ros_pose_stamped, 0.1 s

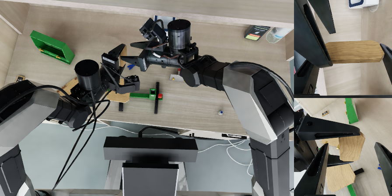R 439 61 245, 28 90 -35, 83 -41 -38, 61. L 433 81 217, 82 -42 -38, -39 7 -92, 75. Camera 152 -2 830, 23 0 -97, 2 -100 0
right_pose: {position: {x: 0.4385, y: 0.0606, z: 0.2452}, orientation: {x: -0.747, y: -0.339, z: -0.380, w: 0.427}}
right_gripper: {position: 0.0614}
left_pose: {position: {x: 0.4334, y: 0.0815, z: 0.2169}, orientation: {x: -0.474, y: 0.684, z: -0.490, w: 0.261}}
left_gripper: {position: 0.0753}

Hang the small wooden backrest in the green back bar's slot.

right_pose: {position: {x: 0.4407, y: 0.0699, z: 0.2393}, orientation: {x: -0.749, y: -0.339, z: -0.377, w: 0.427}}
right_gripper: {position: 0.0620}
left_pose: {position: {x: 0.4319, y: 0.0821, z: 0.2149}, orientation: {x: -0.474, y: 0.684, z: -0.489, w: 0.260}}
left_gripper: {position: 0.0343}
